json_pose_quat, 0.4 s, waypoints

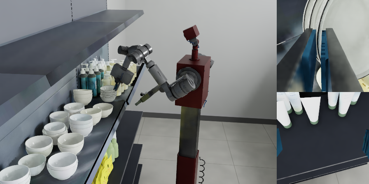R 518 -371 -208, 74 0 -67, -2 -100 -2, 74. L 488 145 98, 42 -3 -91, 91 -4 42, 5. Base. Camera -371 1927 791, 34 -88 -34, -93 -36 0
{"right": {"position": [0.518, -0.371, -0.208], "rotation": [0.007, -0.914, 0.014, -0.406], "gripper": 0.074}, "left": {"position": [0.488, 0.145, 0.098], "rotation": [0.159, 0.708, 0.673, 0.142], "gripper": 0.005}, "base": [0.000, 0.000, 0.000]}

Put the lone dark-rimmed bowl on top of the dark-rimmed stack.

{"left": {"position": [0.488, 0.144, 0.098], "rotation": [0.160, 0.709, 0.672, 0.143], "gripper": 0.020}}
